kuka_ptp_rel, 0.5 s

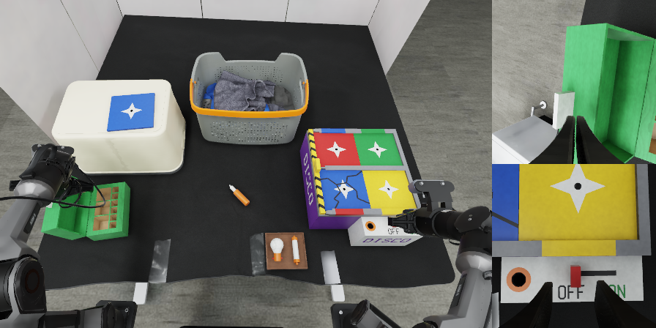R joints -40 68 -49 17 57 -47, 233 -420 186, 41 0 -91, 1 -100 0, 31. L joints 13 89 -60 33 59 -16, 287 469 177, 8 52 -85, 21 -85 -49, 0. Camera -4 -7 857, 50 -2 -87, 1 -100 2

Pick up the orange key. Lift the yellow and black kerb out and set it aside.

R: PTP_REL {A1 18.00, A2 9.57, A3 -17.98, A4 -7.91, A5 1.46, A6 20.99}
R: GRIP(36.0)
L: PTP_REL {A1 -10.56, A2 -2.78, A3 -2.27, A4 -3.24, A5 1.17, A6 17.67}
L: GRIP(34.0)
